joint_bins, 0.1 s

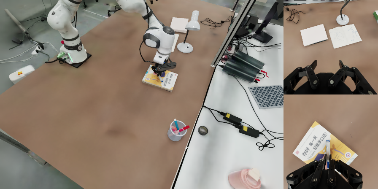R joints 22 38 -12 -102 12 138 49, 644 -394 50, 0 -2 -100, -69 -72 2, 15. L joints -59 -32 7 -166 34 142 -72, 276 261 220, 37 -2 -93, -8 -100 0, 88. Camera 861 -1163 862, -24 54 -80, 88 47 6

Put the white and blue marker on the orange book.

128 128 128 128 128 128 128 122 128 128 128 128 128 128 128 255
